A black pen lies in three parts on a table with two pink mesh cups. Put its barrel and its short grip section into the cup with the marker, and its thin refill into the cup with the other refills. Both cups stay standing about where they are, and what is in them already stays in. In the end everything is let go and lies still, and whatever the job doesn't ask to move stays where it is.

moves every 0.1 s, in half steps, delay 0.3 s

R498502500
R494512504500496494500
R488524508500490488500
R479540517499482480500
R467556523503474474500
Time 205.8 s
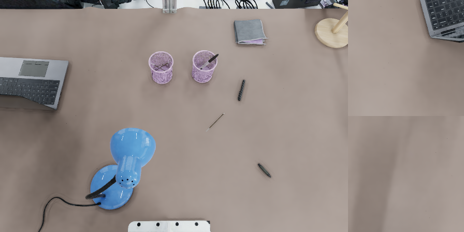C570 R698655298504600494597497524088 L290649302492600501595508469087

R449570532505468468500
R429582540511462466500
R405592545517456465500
R376600548525452467500
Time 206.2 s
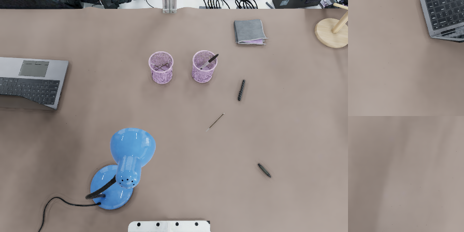C570 R696659299512599494595490530088 L290649302492600501595508469087

R346604547531448475500
R311606540539446483500
R277604526544446497500
R246598503546448510500
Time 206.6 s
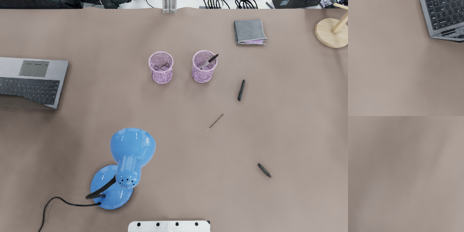C570 R686670305527596503586475545088 L290649302492600501595508469087

R296572493536460513500
R281562469537464523500
R266552446535468535500
R243544419534470547500
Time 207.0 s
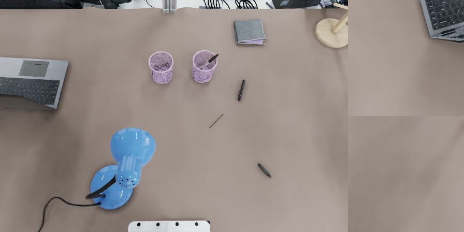C570 R661683309528592526573462557088 L290649302492600501595508469087

R293532427525476541500
R291520407522480547500
R294508389518484553500
R289496369514488562500
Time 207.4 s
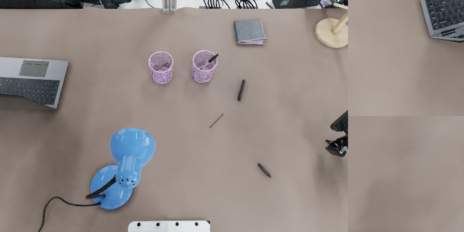C570 R634690304512590543568461562088 L290649302492600501595508469087

R295486355510492566500
R313474352504498566500
R341468359498502562500
R372466374496504556500
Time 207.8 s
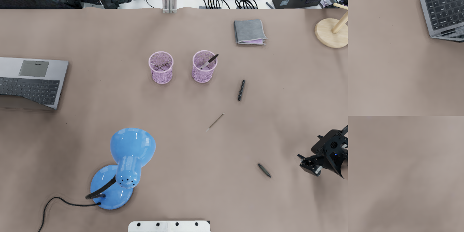C570 R608692291490586550571471564088 L290649302492600501595508469087

R402468397494504546500
R433474424495504534500
R458482451497502522500
R477488473498502512500
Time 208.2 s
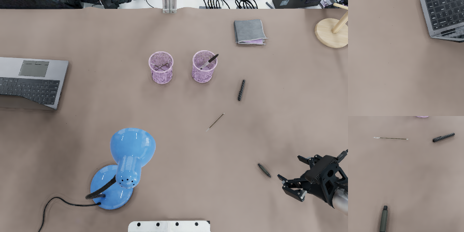C570 R588689274468580551576490565088 L290649302492600501595508469087

R490494486498500506500
R496496494
R498498496
hold
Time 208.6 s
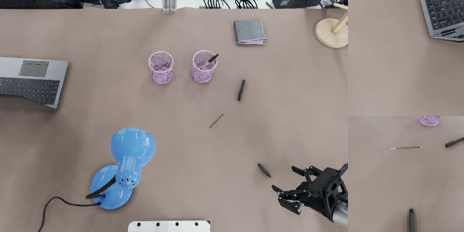C570 R582687267460577550577499564088 L290649302492600501595508469087

hold
hold
hold
hold
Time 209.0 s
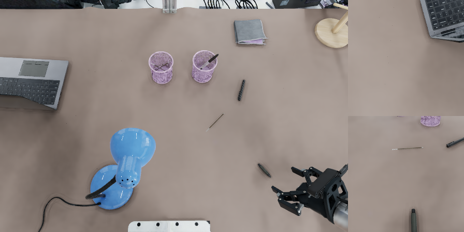C570 R581686267459577549577500564088 L290649302492600501595508469087

hold
R498508506500500500460
R496518508500500500460
R492526512500500500460
R490534514
R489536516500500500460
R489538516500500500469
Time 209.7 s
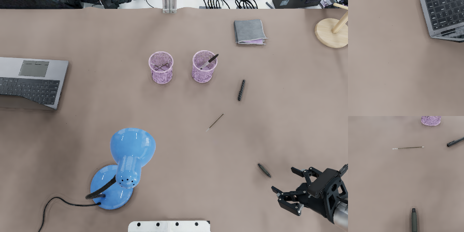C570 R581687267459577549577500564081 L290649302492600501595508469087

R489538518502500500481
R489538518502500500481
R487538518502500500493
R487538518
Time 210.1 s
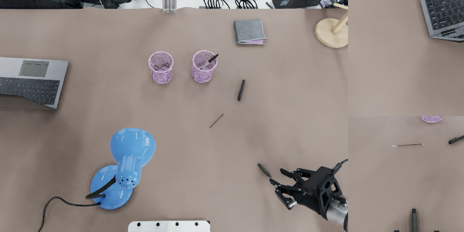C570 R580691268459577549577500564042 L290649302492600501595508469087

R487536518
R485534519
R487530516
R488526512
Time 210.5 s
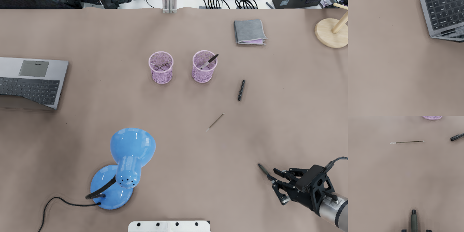C570 R579696270459577549577500564028 L290649302492600501595508469087

R492518508500500500472
R494512506500500500472
R496506504500500500472
R498504504
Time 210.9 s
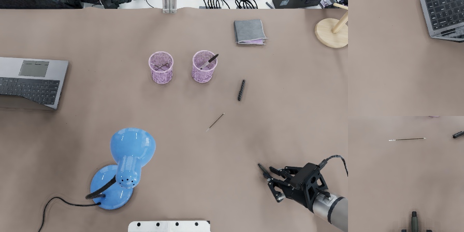C570 R578699272459576550577500564029 L290649302492600501595508469087

R498502502500500500485
R498502502500500500491
R500502502500500500491
R500502502500500500491
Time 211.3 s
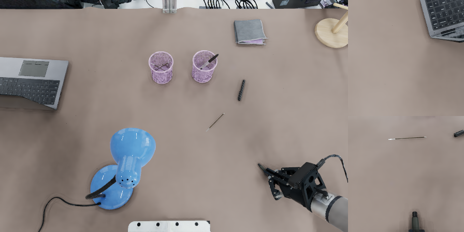C570 R577700273459577549577500564010 L290649302492600501595508469087

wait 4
R502492498
R502482498
R502472498
R502464500
R502462500
R502460500
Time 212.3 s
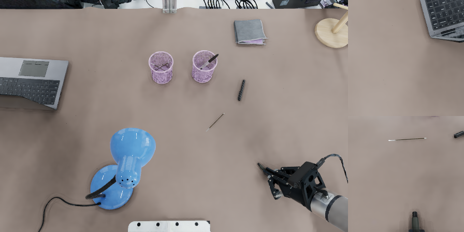C570 R577699273458576549577501564010 L290649302492600501595508469087

R502460500
R504458500
R504468500
R504478500
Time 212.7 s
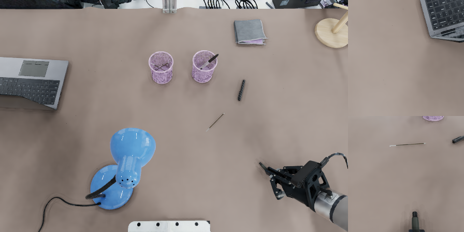C570 R577695273458576549577501564010 L290649302492600501595508469087

R504488500
R502494500
hold
hold
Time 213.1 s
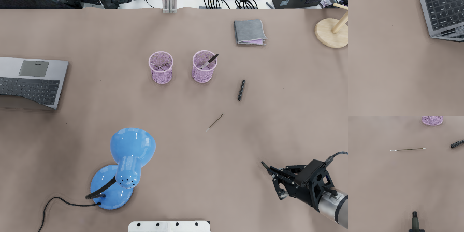C570 R577691273458576549577501564010 L290649302492600501595508469087

hold
hold
hold
R496504502498502500491
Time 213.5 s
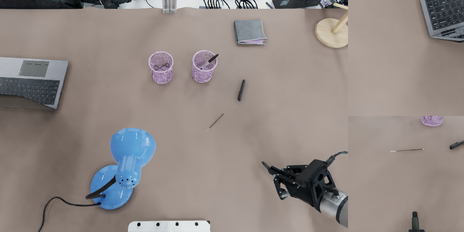C570 R577690273459576549577500564010 L290649302492600501595508469087

R484508513494504498491
R467512527488510498491
R446514548480516497491
R426510571474524497491
R413500595466532497491
R408484617460540497491
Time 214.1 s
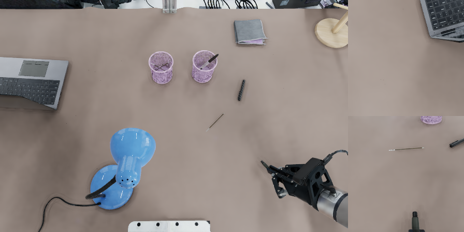C570 R576691274460578548578501563010 L290649302492600501595508469087

R407458637454548500491
R411430649450554502491
R419398655448558504491
R429370652448560506491
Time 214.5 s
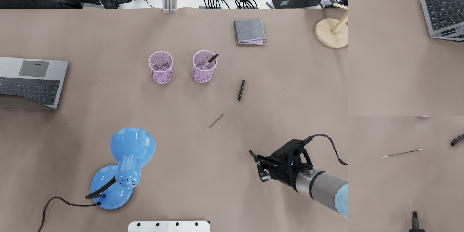C570 R566692284467585542585507552010 L290649302492600501595508469087

R441348642450560508491
R452338626454558510491
R462338605460552509491
R471354583466544509491
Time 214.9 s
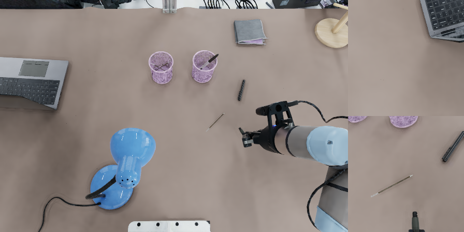C570 R556683302475592530594516529010 L290649302492600501595508469087

R480386559474534509491
R487422536484522507491
R491452520490512504491
R494472510496506502491
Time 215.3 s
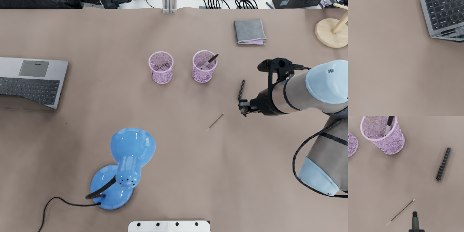C570 R552665316478596519597522504010 L290649302492600501595508469087

R496484506
R496490502
R498494502
R498496502
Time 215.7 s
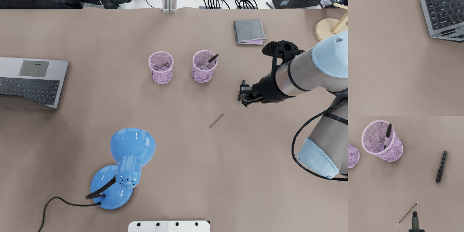C570 R551658319477596515597524496010 L290649302492600501595508469087

hold
hold
hold
hold
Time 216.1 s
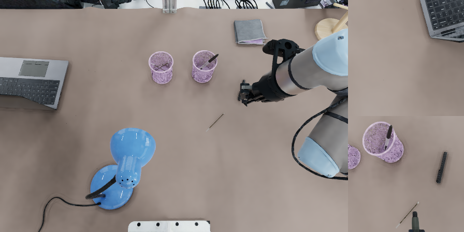C570 R550657319477596515597524495010 L290649302492600501595508469087

hold
R496506504498502500491
R489516516492510502491
R475532537484520505491
R460546563476534507491
R445556588466546509491
R432560610458558509491
R420556629452568510491
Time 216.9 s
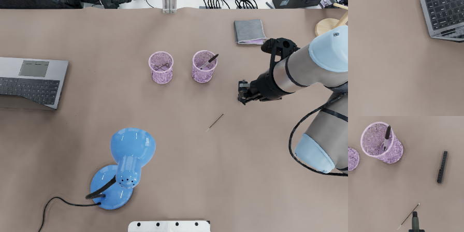C570 R549659321477596513596525491010 L290649302492600501595508469087

R415544641446574510491
R411528647444578510491
R411508649442580508491
R415490643444578508491
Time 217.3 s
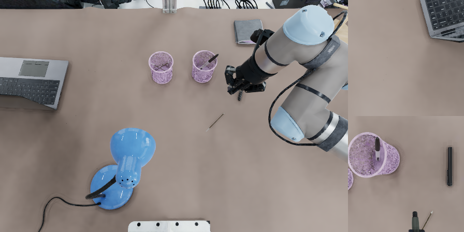C570 R542666333475597503591525466010 L290649302492600501595508469087

R422474633446574506491
R432464616452566506491
R443462596458554503491
R458466569470540503491
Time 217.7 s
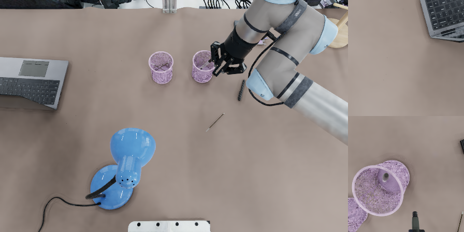C570 R531668351470595489573515433010 L290649302492600501595508469087

R474476545480526501491
R485484527488514500491
R492492514494506500491
R496494508
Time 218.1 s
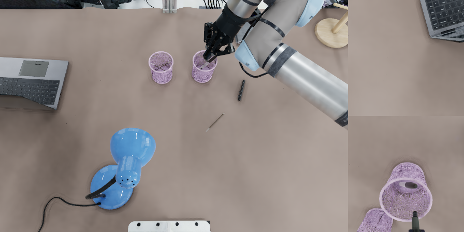C570 R524665363465592480554503416010 L290649302492600501595508469087

R498498504
hold
hold
hold
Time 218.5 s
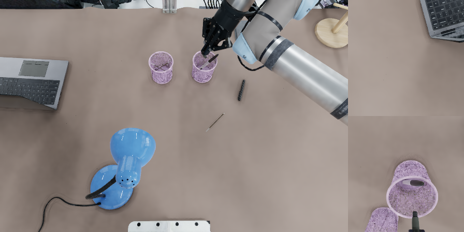C570 R523663365464591479551500414010 L290649302492600501595508469087

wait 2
R502510498
R504520496
R504530496
R504540494
R504548492
R504550494
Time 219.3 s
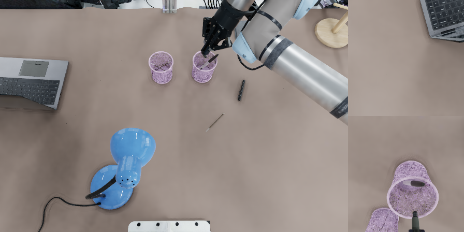C570 R523663366464591478551500414010 L290649302492600501595508469087

R502550494
R502550496
R500540496
R498536496
